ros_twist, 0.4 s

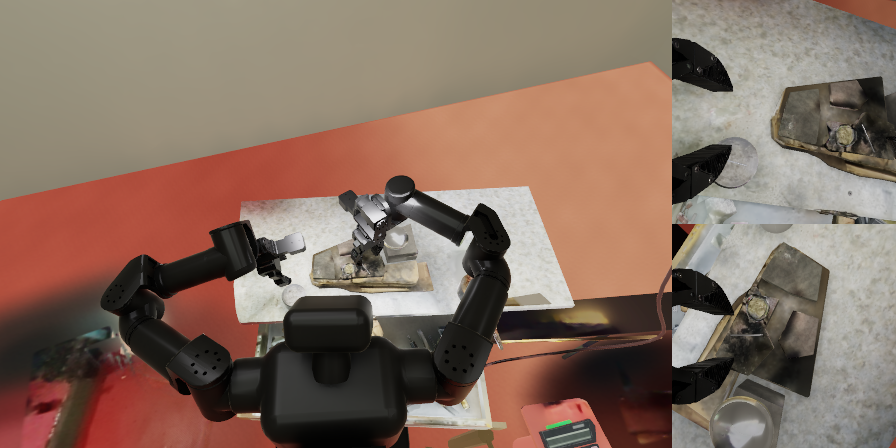R 416 -111 125, 0 0 -100, 51 -86 0, 51. L 390 146 117, 22 -23 -95, -96 -21 -17, 64. Camera -156 -21 1214, 54 0 -84, -4 -100 -3

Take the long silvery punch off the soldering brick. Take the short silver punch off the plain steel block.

right_twist: {linear: {x: 0.000, y: 0.001, z: 0.000}, angular: {x: -0.01, y: 0.00, z: 0.00}}
right_gripper: {position: 0.050}
left_twist: {linear: {x: -0.102, y: -0.042, z: 0.004}, angular: {x: 0.46, y: 0.35, z: -0.51}}
left_gripper: {position: 0.052}
